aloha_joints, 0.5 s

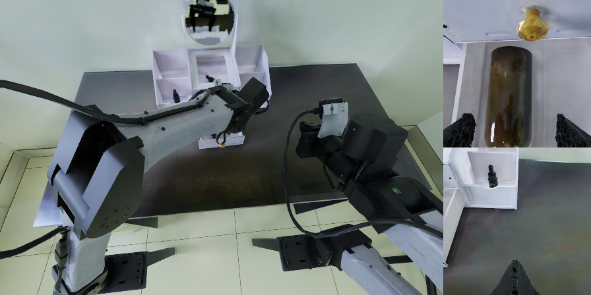R joints 8 45 27 -12 3 2, 294 -252 173, 86 6 -50, 6 -100 0, 0. L joints -49 129 102 -44 -36 -44, 407 -33 81, 63 18 -76, 8 -98 -17, 61. Camera 55 1 568, 44 -8 -90, -9 -99 4
[-0.851, 2.247, 1.786, -0.763, -0.632, -0.760, 0.65, 0.133, 0.787, 0.468, -0.205, 0.055, 0.030, 0.00]

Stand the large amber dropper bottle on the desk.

[-0.832, 2.285, 1.743, -0.685, -0.624, -0.727, 0.64, 0.133, 0.787, 0.468, -0.205, 0.055, 0.030, 0.00]
